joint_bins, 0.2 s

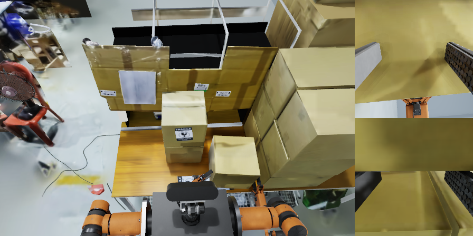R joints 48 -78 -74 -99 -3 -32 -67, 295 -438 192, 100 -3 2, -2 -2 100, 73. L joints -70 -97 150 -96 -39 0 -26, 336 -171 192, 54 -84 4, -8 -1 100, 73. Camera -146 42 1503, 57 -1 -82, -4 -100 -1

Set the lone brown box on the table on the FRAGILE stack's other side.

113 128 125 130 126 108 127 255 142 139 132 112 139 127 124 254
